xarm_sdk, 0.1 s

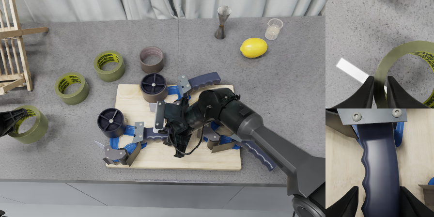R 269 19 59, 2 51 -86, 100 -8 -3, 41. L 265 454 112, 33 20 -92, 52 -86 1, 13. Camera -3 -19 722, 47 7 -88, 3 -100 -7
right.set_servo_cartesian([268.9, 19.2, 59.0, -178.2, -30.4, 84.6])
right.set_gripper_position(350)
left.set_servo_cartesian([264.6, 454.0, 112.1, 179.6, -22.7, 31.3])
left.set_gripper_position(113)

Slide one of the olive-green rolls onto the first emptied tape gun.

right.set_servo_cartesian([269.0, 19.5, 59.0, -178.3, -30.5, 84.6])
right.set_gripper_position(215)
left.set_servo_cartesian([265.2, 451.5, 115.2, 179.5, -23.3, 31.1])
left.set_gripper_position(0)
